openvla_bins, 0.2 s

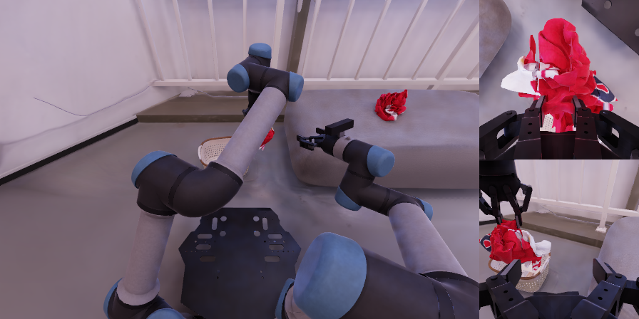R 260 -97 806, -41 -37 83, 90 -33 30, 85. L 70 -159 905, 1 69 73, -79 45 -41, 30. Camera 1002, -1 -69 -73

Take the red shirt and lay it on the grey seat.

92 142 122 129 117 118 254 137 128 116 129 132 132 1
